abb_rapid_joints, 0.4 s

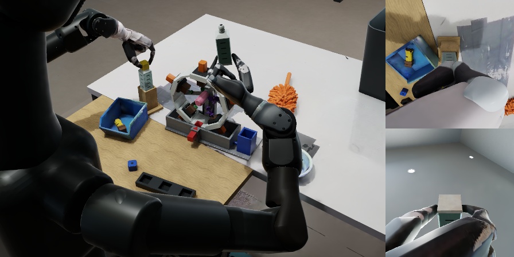R joints -51 -33 24 6 -138 16 -55, 490 -86 359, 75 53 39, -52 84 -14, 32, tips -14 87 168, -12 133 175, -20 99 121, -39 101 117, -57 106 111. L joints -67 49 -40 19 20 13 -50, 574 253 181, -4 -23 -97, 96 -27 2, 24, tips 8 101 163, 7 147 175, 24 114 117, 31 107 108, 55 106 110. Camera -214 -485 834, 62 44 -65, 57 -82 -2
T_ROB_R: MoveAbsJ [-51.0,-32.5,23.5,5.6,-138.1,15.6,-54.9], vmax, fine, tool0;
T_ROB_R: g_MoveTo 31.6;
T_ROB_R: Set_thumb [-13.8,87.2,167.6];
T_ROB_R: Set_index [-12.2,133.3,174.6];
T_ROB_R: Set_middle [-20.1,98.5,121.2];
T_ROB_R: Set_ring [-39.3,100.6,116.9];
T_ROB_R: Set_little [-57.2,106.4,111.3];
T_ROB_L: MoveAbsJ [-66.5,48.6,-40.2,19.0,20.3,13.0,-50.0], vmax, fine, tool0;
T_ROB_L: g_MoveTo 24.3;
T_ROB_L: Set_thumb [8.0,100.7,163.3];
T_ROB_L: Set_index [6.9,147.3,175.5];
T_ROB_L: Set_middle [24.0,113.7,116.9];
T_ROB_L: Set_ring [30.9,106.5,108.3];
T_ROB_L: Set_little [54.8,106.0,110.2];

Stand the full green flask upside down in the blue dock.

T_ROB_R: g_MoveTo 0.0;
T_ROB_R: Set_thumb [-13.8,86.9,167.7];
T_ROB_R: Set_index [-12.2,133.4,174.7];
T_ROB_R: Set_little [-57.1,106.4,111.2];
T_ROB_L: MoveAbsJ [-62.9,47.2,-40.4,20.0,21.5,12.2,-46.2], vmax, fine, tool0;
T_ROB_L: g_MoveTo 0.0;
T_ROB_L: Set_thumb [8.0,100.4,163.4];
T_ROB_L: Set_index [6.9,147.2,175.4];
T_ROB_L: Set_little [54.8,106.1,110.0];
